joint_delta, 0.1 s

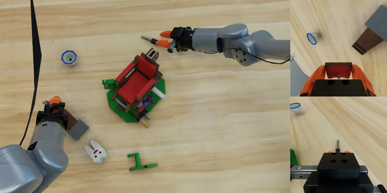R joints 19 137 -80 -15 31 -26, 548 -80 37, 42 70 -58, 86 -51 0, 26. L joints -53 102 -53 22 39 58, 329 223 108, 65 17 -74, -75 30 -59, 43. Camera 138 1 756, 30 -2 -95, -8 -100 0

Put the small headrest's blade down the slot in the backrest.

R500500500500500500501 L499493487501490480486
